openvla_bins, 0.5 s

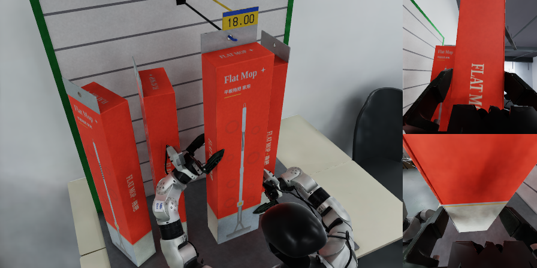R 159 223 1164, -89 45 -9, -35 -53 78, 81. L 31 26 950, 68 -73 -7, 45 49 -75, 81. Camera 1104, -3 -79 -61

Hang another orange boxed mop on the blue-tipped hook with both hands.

167 101 117 124 135 170 255 87 196 143 102 80 114 255
